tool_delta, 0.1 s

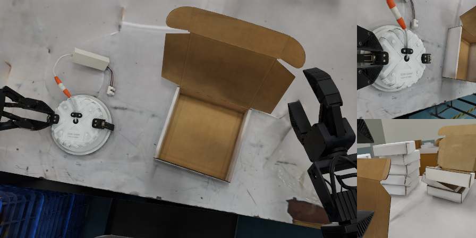R 234 646 193, -22 35 91, 1 93 -36, 103. L -332 850 157, 70 71 -7, -11 0 -99, 24. Camera 921, 0 98 18, 100 0 0

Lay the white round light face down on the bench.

R500500500 L494499504500500499476
